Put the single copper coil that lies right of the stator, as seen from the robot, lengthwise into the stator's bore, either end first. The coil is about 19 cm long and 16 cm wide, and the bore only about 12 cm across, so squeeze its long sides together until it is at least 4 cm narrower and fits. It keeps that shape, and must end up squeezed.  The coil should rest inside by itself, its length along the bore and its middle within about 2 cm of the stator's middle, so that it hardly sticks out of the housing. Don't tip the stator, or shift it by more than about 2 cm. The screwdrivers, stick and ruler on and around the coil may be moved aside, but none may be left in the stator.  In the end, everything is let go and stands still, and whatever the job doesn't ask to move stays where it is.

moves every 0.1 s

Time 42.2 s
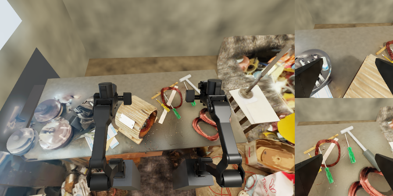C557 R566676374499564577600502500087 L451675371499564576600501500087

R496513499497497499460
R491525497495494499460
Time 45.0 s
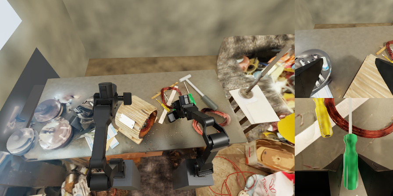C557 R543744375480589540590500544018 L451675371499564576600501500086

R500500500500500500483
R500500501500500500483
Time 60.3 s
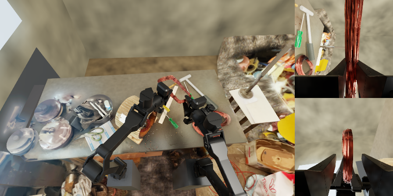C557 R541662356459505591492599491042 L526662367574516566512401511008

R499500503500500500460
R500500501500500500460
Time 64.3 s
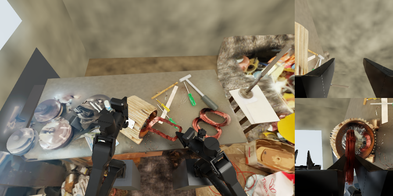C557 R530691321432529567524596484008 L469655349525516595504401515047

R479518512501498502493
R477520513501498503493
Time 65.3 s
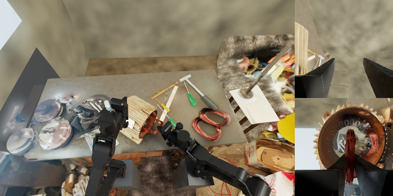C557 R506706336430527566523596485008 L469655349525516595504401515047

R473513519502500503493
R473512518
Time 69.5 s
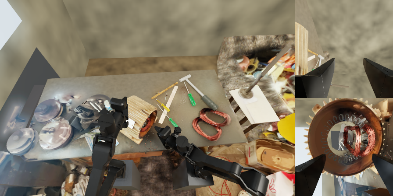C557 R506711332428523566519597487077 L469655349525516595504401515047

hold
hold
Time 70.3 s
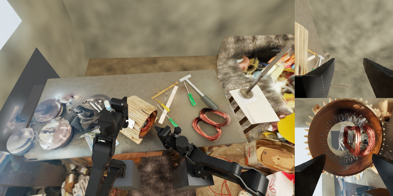C557 R506711332428523566519597487077 L469655349525516595504401515047

hold
hold
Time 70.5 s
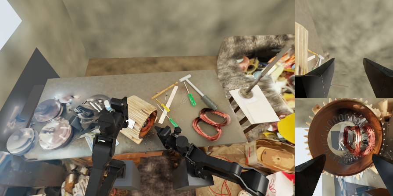C557 R506711332428523566519597487077 L469655349525516595504401515047

done
